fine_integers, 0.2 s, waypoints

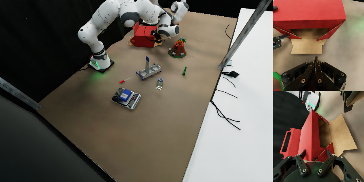R 245 31 91, -80 27 -54, 59 13 -80, 86. L 332 193 49, -39 -14 -91, -33 94 -1, 0. Camera 811 -1087 771, -37 48 -80, 84 54 -6
24511,3102,9053,-15545,-15425,5336,8643,33236,19302,4882,4530,-26857,1065,8

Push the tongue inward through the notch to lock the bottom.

24600,2804,8271,-15673,-15582,5309,8558,33444,18943,3333,4578,-27029,905,22
